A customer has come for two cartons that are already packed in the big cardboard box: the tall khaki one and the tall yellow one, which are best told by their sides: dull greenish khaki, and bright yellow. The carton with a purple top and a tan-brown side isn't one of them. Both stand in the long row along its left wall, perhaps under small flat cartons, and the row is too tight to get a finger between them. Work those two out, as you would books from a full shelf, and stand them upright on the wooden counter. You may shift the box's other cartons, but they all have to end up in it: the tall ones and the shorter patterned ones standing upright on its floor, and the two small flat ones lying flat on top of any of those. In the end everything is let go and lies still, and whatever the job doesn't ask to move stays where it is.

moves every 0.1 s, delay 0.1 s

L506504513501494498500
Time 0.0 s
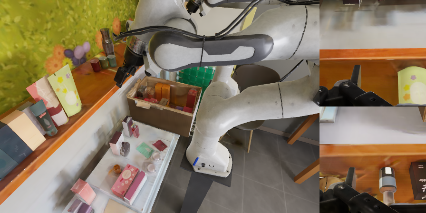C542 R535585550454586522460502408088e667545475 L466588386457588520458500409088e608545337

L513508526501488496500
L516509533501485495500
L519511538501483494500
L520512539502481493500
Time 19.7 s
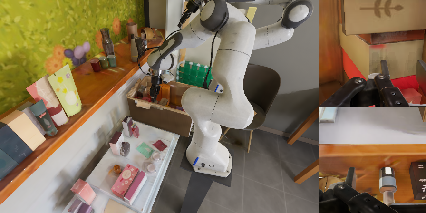C542 R535585550454586522460502408088e667545475 L490679463486592464465462415035e564543420

L501496498
L501496498
L502496497
L502496497
L503496497
L503496498
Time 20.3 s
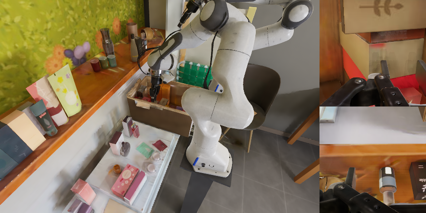C542 R535585550454586522460502408088e667545475 L490679463486593465465462414035e564543420

L503496498
L502496498
L502502498
L502508497
L503513496
L503517496
L505514503
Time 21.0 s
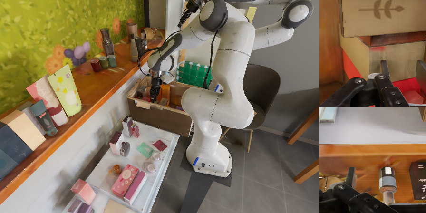C542 R535585550454586522460502408088e667545475 L490681462486593465464462415035e564543420

L506510510
L508508515500500500533
L509508519500500500533
L508509517501499499529
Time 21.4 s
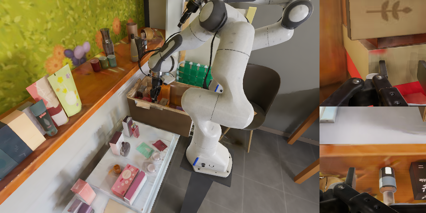C542 R535585550454586522460502408088e667545475 L491681465485593466463463414043e564544421

L506510512502499499520
L504512504507499496511
L503512499512499494500
L502511496517499492500
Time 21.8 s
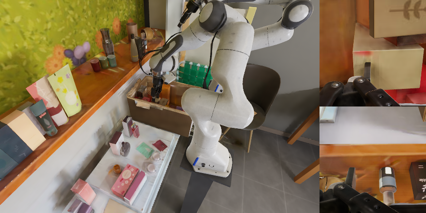C542 R535585550454586522460502408088e667545475 L493683469487595471462468413068e563544421

L502510492520499490500
L502506492523499489500
L502502493524499489500
L503500497516499492500
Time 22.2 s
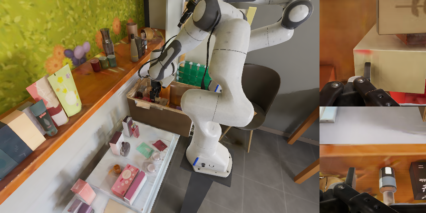C542 R535585550454586522460502408088e667545475 L493685470496600492461491409068e557540418

L504499501509499495500
L506499506504499498500
L508502510501500500510
L509505510499500501510
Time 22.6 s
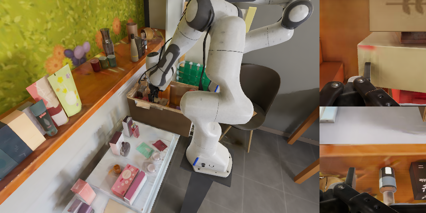C542 R535585550454586522460502408088e667545475 L492685470501600502461502408069e550537414

L507505510498499501507
L504507508495499502510
L503509506492498503510
L502507504493498503510
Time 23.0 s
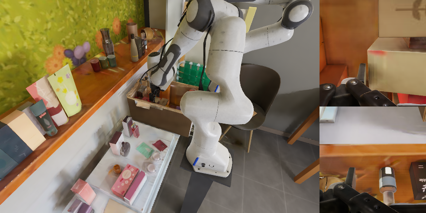C542 R535585550454586522460502408088e667545475 L494686471500600501460501408081e551537415

L501505503494498502500
L501503502496498501500
L500501501497498500500
L501500501497498500500
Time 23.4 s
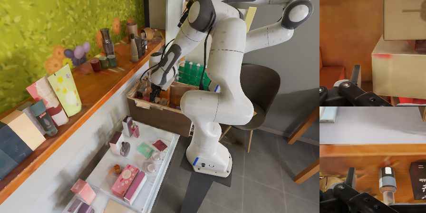C542 R535585550454586522460502408088e667545475 L494688472498600498460497409088e553539418

L501499501497498500500
L502499502497498500500
L502499502497498500500
L502500502497498500500
L502500502497498499500
L502500502497498499500
L502500501497498499500
L502500501498498500500
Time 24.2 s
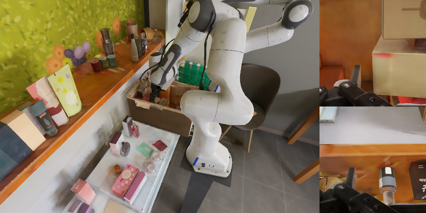C542 R535585550454586522460502408088e667545475 L494688472498600497460497409088e554540418

L502500501498498500500
L502507502498498500500
L502515503498498500500
L502517504496498501500
L502518506495498501500
L501514506491498503500
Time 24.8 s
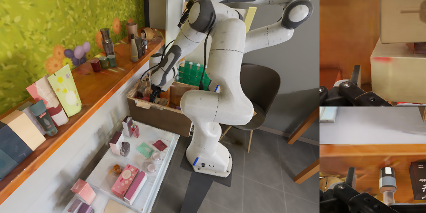C542 R535585550454586522460502408088e667545475 L493690471497600495459495409088e554541420

L501509505487497505500
L500505502484498506500
L498502499483498507500
L498501499487498506460
